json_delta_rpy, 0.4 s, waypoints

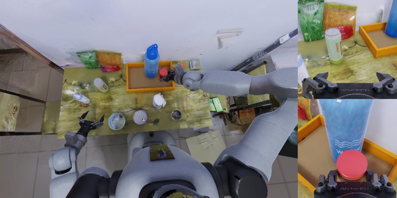R 554 -105 133, 52 37 -77, 58 -82 0, 57. L 300 349 191, 78 -21 -59, -27 -96 -2, 102. Camera 160 34 957, 25 -3 -97, -8 -100 1

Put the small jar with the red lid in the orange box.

{"right": {"position": {"x": 4.3, "y": 15.4, "z": -2.0}, "rotation": {"roll": -0.1, "pitch": 0.0, "yaw": 0.1}, "grip": 0.30}}
